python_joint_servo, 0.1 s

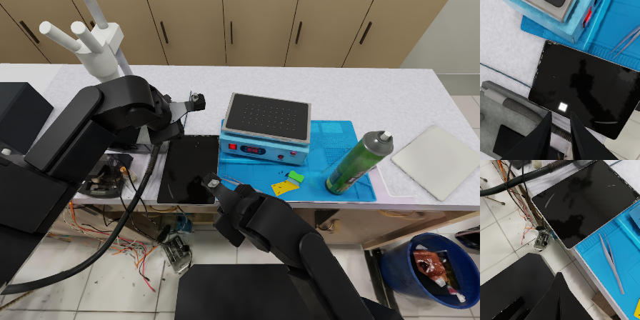R joints 9 0 34 -115 -2 20 69, 364 63 123, 39 52 -77, 80 -60 0, 0. L joints 30 -31 -31 94 38 -43 -82, 550 177 153, 27 -19 -94, -93 -32 -20, 20. Torso joints 20. Base. Camera 218 24 587, 50 0 -86, 0 -100 0
right.servo_j([0.150, 0.007, 0.599, -2.007, -0.028, 0.348, 1.197])
right.gripper.move(0.000)
left.servo_j([0.518, -0.544, -0.548, 1.633, 0.661, -0.745, -1.432])
left.gripper.move(0.020)
torso.move(0.020)
base.move(0.000, 0.000, 0.000)

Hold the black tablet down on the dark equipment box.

base.move(0.009, 0.003, 0.000)
